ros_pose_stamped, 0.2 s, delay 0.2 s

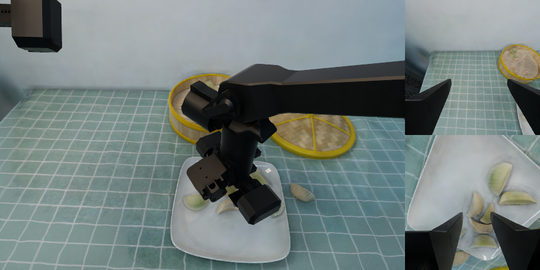R 272 -27 68, -1 0 -100, 88 47 -1, 42. L 353 295 336, 75 0 -66, -1 -100 -1, 86. Camera 8 39 495, 71 -2 -71, -1 -100 2
right_pose: {position: {x: 0.2716, y: -0.0265, z: 0.0679}, orientation: {x: -0.513, y: -0.858, z: 0.003, w: 0.001}}
right_gripper: {position: 0.0420}
left_pose: {position: {x: 0.3533, y: 0.2951, z: 0.3363}, orientation: {x: -0.910, y: 0.006, z: -0.414, w: 0.001}}
left_gripper: {position: 0.0855}

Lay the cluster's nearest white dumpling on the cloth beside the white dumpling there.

right_pose: {position: {x: 0.2715, y: -0.0260, z: 0.0406}, orientation: {x: -0.519, y: -0.855, z: 0.002, w: 0.001}}
right_gripper: {position: 0.0416}
left_pose: {position: {x: 0.3533, y: 0.2951, z: 0.3364}, orientation: {x: -0.910, y: 0.006, z: -0.415, w: 0.000}}
